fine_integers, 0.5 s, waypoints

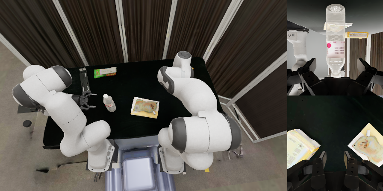R 386 -249 230, 0 0 -100, -53 85 0, 38. L 307 308 149, 6 -98 -17, 100 6 0, 85. Camera -175 -42 1151, 47 0 -88, 2 -100 1
38634,-24874,23013,8578,-30181,26,3809,30737,30759,14860,12865,13688,-10760,8462

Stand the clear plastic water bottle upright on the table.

38676,-24845,23049,8594,-30162,49,3785,30570,31114,15108,12922,13669,-10867,8479
